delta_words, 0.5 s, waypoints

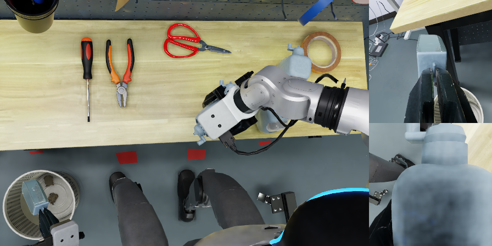R 195 723 83, -27 94 -21, -59 1 81, 60. L -145 846 -111, -47 43 77, 85 46 26, 4. Camera 876, 18 98 10, 98 -18 0

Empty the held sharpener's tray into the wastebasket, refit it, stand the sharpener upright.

R right 0 tipaway 0 close 40 L left 3 near 9 tipnear 1 close 4
